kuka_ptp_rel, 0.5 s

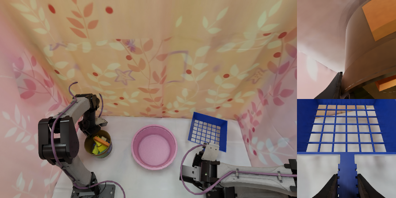R joints 76 68 30 -60 54 99, 163 -220 122, 77 -27 -58, -33 -94 1, 20. L joints 4 103 73 -78 -14 39, 247 371 111, -31 22 -92, -60 -80 1, 6. Camera -83 23 859, 62 4 -79, 2 -100 -3

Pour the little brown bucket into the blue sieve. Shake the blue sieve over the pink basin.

R: PTP_REL {A1 14.84, A2 9.13, A3 9.94, A4 -0.01, A5 1.23, A6 -1.84}
R: GRIP(0.0)
L: PTP_REL {A1 -9.33, A2 -11.09, A3 5.51, A4 -7.09, A5 3.50, A6 -3.27}
L: GRIP(0.0)
